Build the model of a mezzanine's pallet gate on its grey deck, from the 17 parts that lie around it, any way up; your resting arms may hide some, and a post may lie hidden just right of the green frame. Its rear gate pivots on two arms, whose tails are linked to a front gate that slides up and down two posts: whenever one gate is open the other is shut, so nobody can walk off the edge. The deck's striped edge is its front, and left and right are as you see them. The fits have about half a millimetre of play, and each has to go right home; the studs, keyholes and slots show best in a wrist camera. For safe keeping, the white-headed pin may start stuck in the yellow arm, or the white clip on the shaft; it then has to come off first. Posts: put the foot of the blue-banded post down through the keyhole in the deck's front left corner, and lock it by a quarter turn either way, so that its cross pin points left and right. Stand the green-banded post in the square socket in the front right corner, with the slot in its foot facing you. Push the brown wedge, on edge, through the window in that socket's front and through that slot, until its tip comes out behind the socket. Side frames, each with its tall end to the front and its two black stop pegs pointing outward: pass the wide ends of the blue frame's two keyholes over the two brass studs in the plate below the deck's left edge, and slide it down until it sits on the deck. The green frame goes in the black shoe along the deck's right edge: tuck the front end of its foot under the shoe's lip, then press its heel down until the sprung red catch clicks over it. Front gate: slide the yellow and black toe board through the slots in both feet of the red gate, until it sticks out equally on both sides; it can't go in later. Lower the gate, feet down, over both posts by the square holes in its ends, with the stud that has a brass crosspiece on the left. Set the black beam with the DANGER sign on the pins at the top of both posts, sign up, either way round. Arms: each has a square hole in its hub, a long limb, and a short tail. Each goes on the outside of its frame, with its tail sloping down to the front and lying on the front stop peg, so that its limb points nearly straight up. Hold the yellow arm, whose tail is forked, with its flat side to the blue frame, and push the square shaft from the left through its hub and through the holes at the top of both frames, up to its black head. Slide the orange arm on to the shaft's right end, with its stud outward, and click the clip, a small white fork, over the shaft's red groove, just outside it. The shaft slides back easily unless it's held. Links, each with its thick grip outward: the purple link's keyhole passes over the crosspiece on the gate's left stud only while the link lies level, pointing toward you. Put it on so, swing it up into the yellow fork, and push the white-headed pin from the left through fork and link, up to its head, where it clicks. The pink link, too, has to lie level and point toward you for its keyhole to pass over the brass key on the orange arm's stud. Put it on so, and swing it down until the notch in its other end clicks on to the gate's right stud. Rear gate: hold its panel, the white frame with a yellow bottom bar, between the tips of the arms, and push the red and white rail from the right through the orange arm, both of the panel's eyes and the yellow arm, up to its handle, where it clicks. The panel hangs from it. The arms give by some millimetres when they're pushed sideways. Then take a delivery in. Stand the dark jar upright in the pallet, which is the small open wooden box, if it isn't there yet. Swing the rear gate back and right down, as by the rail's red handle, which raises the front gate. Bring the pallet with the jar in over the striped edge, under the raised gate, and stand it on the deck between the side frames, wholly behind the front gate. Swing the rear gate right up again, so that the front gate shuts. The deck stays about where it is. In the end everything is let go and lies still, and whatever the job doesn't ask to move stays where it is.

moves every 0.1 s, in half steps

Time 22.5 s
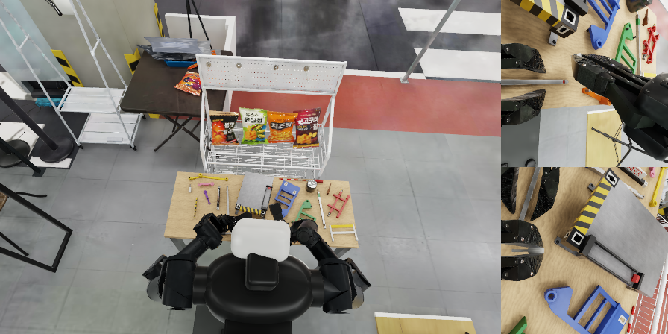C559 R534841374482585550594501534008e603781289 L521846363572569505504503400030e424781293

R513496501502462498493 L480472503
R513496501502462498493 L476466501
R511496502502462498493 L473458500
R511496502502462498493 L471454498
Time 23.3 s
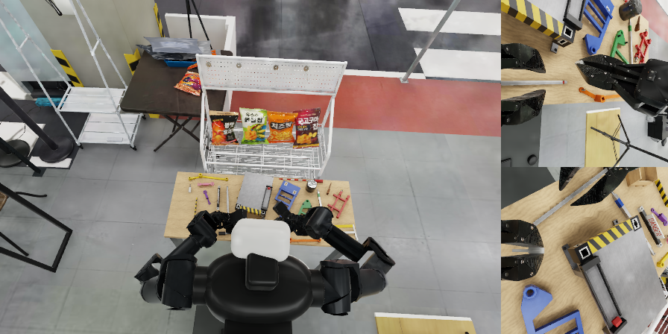C559 R537840374459585533562499579008e622763302 L515836363572569505504503400030e418779292

R510498498500462498493
R512500497500462498493
R512500497500462498493
R514502497499462496493
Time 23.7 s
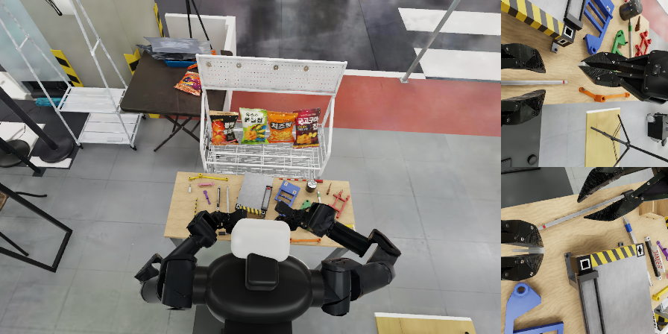C559 R538840373451585520537499593008e625755307 L515836363572569505504503400030e418779292

R514502499502464498493
R514500499502464498493
R516502496500464498493
R512500499500462498493
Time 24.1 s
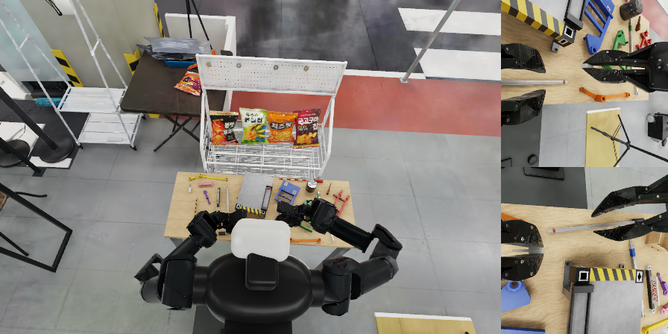C559 R540840372448585506510499599008e626751311 L515836362572569505504503400030e418779292

R516504500500462498493
R513502501500464498493
R512502499500464498493
R510500500500464500493
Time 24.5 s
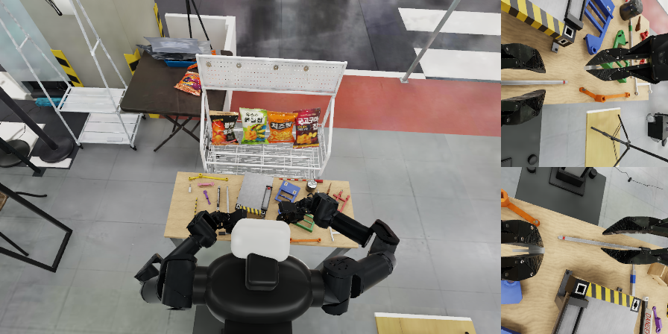C559 R542840371449586492482499598008e625750315 L515836362572569505504503400030e418779292

R513502501500464500493
R513502501500464498493
R513500501502462498493
R511500502502462500493
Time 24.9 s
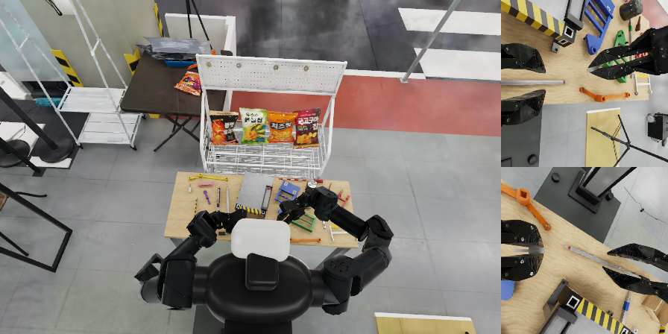C559 R545840371454586478455499590008e620750321 L515836363572569505504503400030e418779292

R513502501500464498493
R512502499500464498493
R511500502500464500493e464512529
R513502501500464498493e460512530
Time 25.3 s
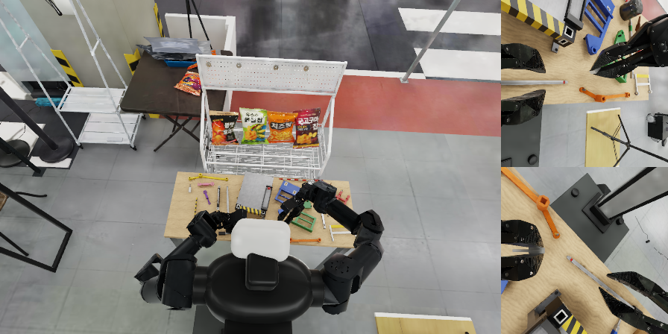C559 R547840370462586466433499574008e614751327 L515836363572569505504503400030e418779292

R511500502500464500493
R511500502500462500493
R513502503500464498493
R513504503500464498493
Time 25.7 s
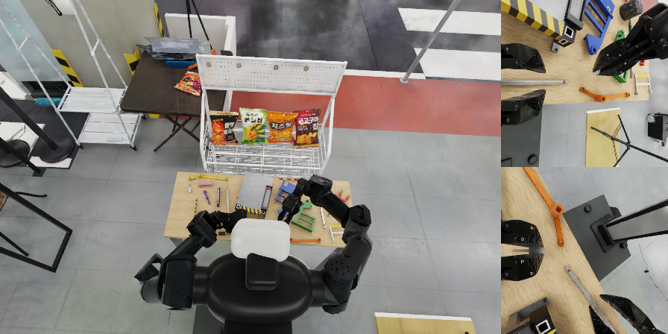C559 R549840370473586457415499552008e604753334 L515836363572569505504503400030e418779292

R511510502502474498493
R509516502502486498493
R506516499500490498493
R504516499500492498493
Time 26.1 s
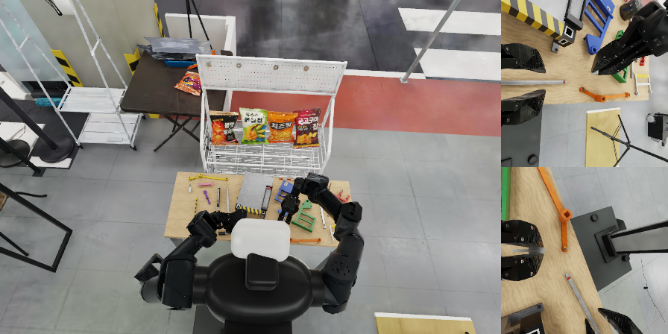C559 R550842370479586454409500542008e597753337 L515836363572569505504503400030e418779292

R504514501500492500493
R506516499500492500493
R504510499
R502504500
